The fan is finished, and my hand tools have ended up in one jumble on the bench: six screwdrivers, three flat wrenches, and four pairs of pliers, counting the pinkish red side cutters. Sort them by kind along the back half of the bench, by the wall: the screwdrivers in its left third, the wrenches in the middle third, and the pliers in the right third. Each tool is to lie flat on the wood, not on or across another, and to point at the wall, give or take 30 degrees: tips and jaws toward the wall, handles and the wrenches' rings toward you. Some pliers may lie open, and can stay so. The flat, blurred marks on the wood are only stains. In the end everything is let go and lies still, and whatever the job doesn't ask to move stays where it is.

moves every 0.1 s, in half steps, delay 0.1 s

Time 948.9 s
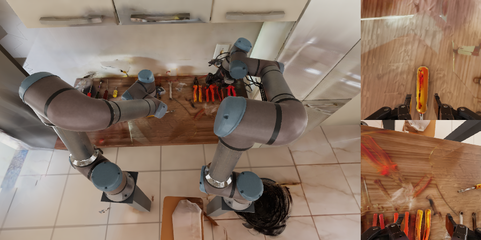C559 R551715435469595498405469497070 L461754422500600501481499598039

L500550500
L499544498
L499534498
L499526498
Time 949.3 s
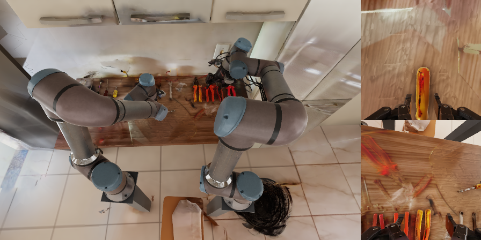C559 R551715435469595498405469497070 L461759422500600501481499598039

L499518498
L499512498
L499508498498500501491
L498506499498500501491
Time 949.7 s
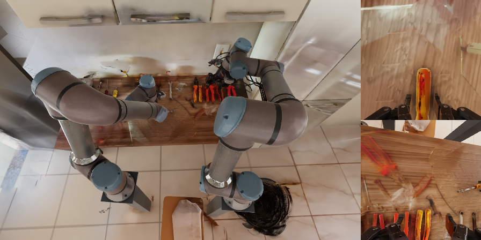C559 R551715435469595498405469497070 L461761422500600501481499598039

L498504499498500501461
L498502499498500501461
L498500501500500500467
L498498501500500500470
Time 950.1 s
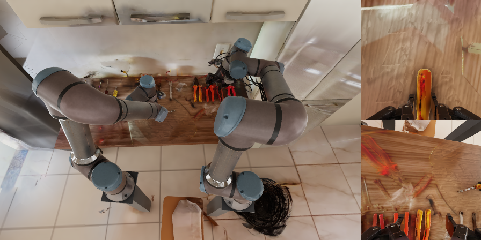C559 R551715435469595498405469497070 L461761421500600500481500598027

L498494501500500500476
L498492501500500500476
L498474501500500500476
L500456500
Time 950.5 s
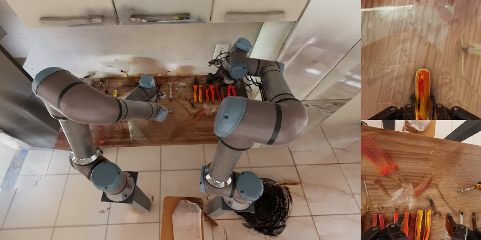C559 R551715435469595498405469497070 L461761421500600499481500598025

L497416505502496499490
L493380506502494499490
L481348515502484499490
L469326523502474499490
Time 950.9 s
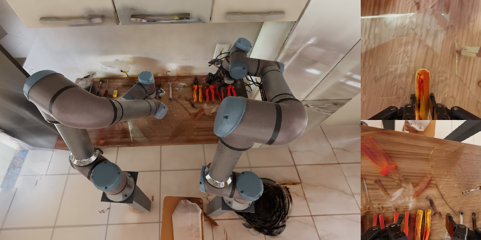C559 R551715435469595498405469497070 L460751422500600500480500598025

L467348523500474500490
L468374521500476500490
L479416514500484500490
L486450510500490500490
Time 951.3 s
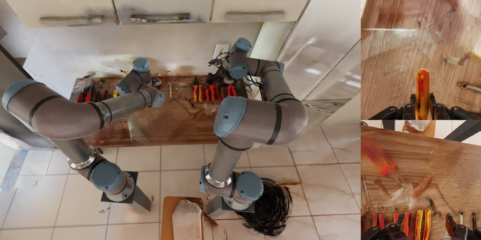C559 R551715435469595498405469497070 L457735424500600500471500596025

L493472506
L497486503
L499492502
L500494500
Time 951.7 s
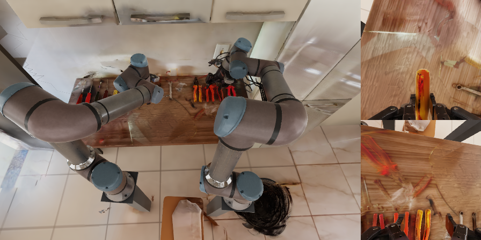C559 R551715435469595498405469497070 L455731425500600499468501595025

L500496500
hold
hold
hold
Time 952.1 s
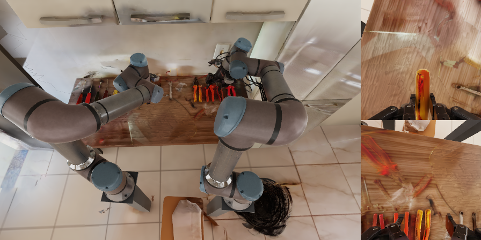C559 R551715435469595498405469497070 L455730425500600500467500595025

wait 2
L493504506500494500490
L484506510500488500490
L448518537500462500490
L414528558500436500490
L376538585500408500490
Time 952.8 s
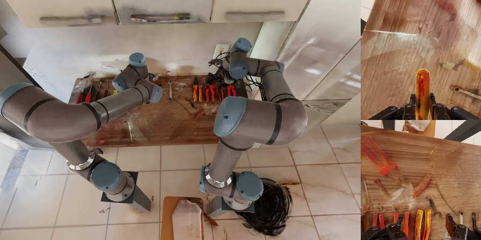C559 R551715435469595498405469497070 L453731427500600500461500592025

L348546605500388500490
L328552616500376500490
L317556623500368500490
L314560624500366500490
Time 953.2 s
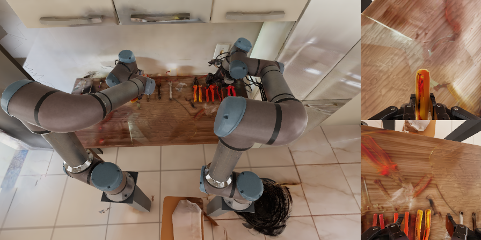C559 R551715435469595498405469497070 L434736440500600500422500563025

L313562622500366500490
L339574605500384500490
L366588587500404500490
L408598560500434500490
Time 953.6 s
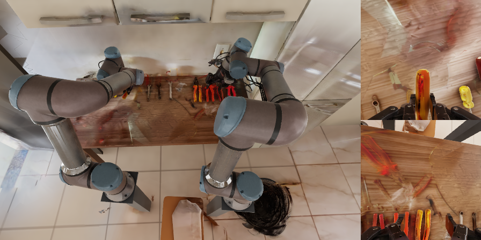C559 R551715435469595498405469497070 L413744454500600500401500515025

L442606538500458500490
L468594521500478500490
L484580510500488500490
L491556504
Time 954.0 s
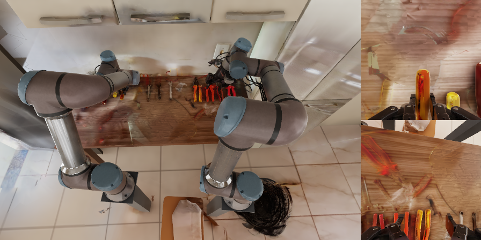C559 R551715435469595498405469497070 L407754459500600500400500499025

L496540499
L498524499500498500514
L498516499500500500514
L498510499500500500514
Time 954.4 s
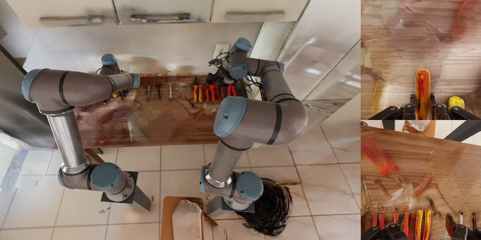C559 R551715435469595498405469497070 L406760459500600500400500497025

L498508499500500500514
L498506499498500501513
L499506498
L499504498
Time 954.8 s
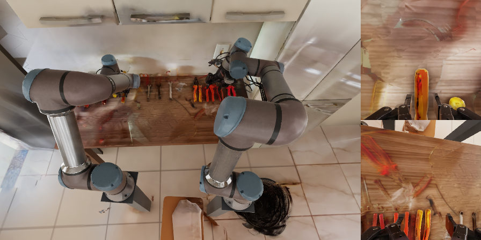C559 R551715435469595498405469497070 L406760459500600500400500497038

hold
hold
hold
hold
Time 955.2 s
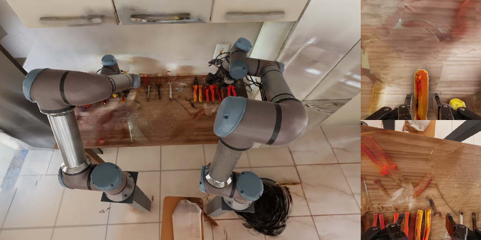C559 R551715435469595498405469497070 L406761459500600499400500497038

hold
L501494502
L501488502
L500462500
L498436499501500498500
L483410482502500491500
L468392465502500483500
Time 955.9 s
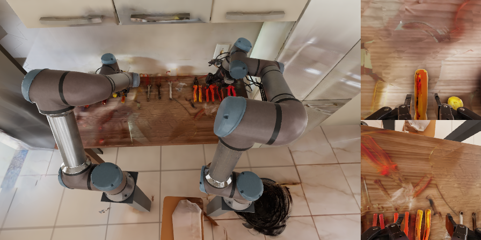C559 R551715435469595498405469497070 L406756458500600499400500497038

L447376442502500475500
L432364423501500467500
L425348412502500462500
L422336407502500462500
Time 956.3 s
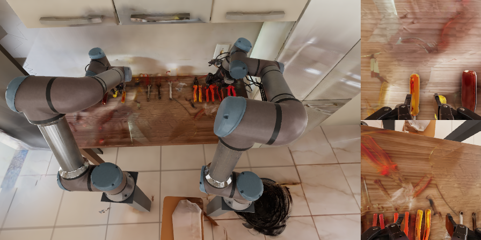C559 R551715435469595498405469497070 L400744453509600500400509497038

L427338412503500464500
L431340421503500466500
L446374438504500474500
L461406454503500481500
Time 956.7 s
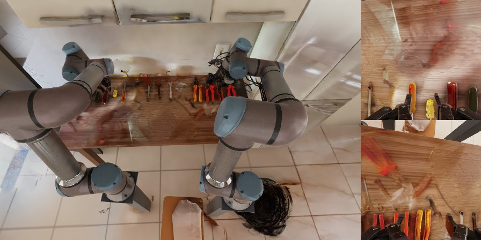C559 R551715435469595498405469497070 L391725442524597500403524497038

L476440471501500487500
L488464485500500494500
L494480491
L497488497
